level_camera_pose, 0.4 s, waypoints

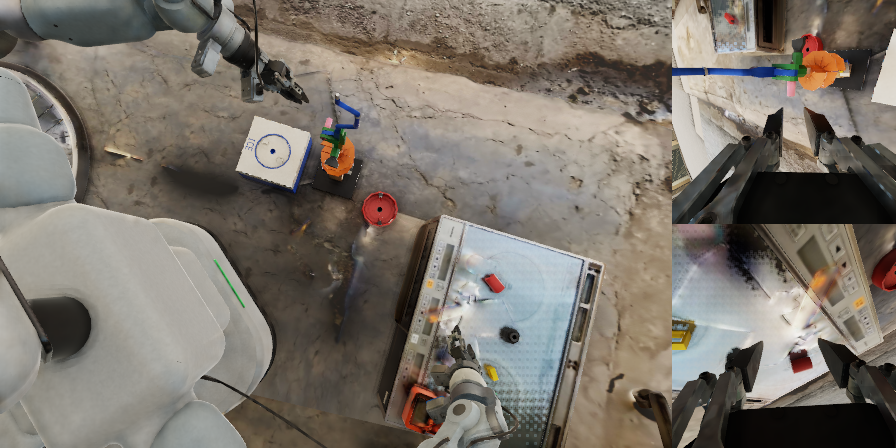R 327 985 -191, 26 88 41, -56 -21 80, 61. L -79 796 365, 62 75 -25, -73 66 18, 22. Camera 1253, 0 99 11, 100 0 0
R582746202526588541444479580061 L480699341562575475427566518022

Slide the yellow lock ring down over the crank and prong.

R600750179525596514467494594062
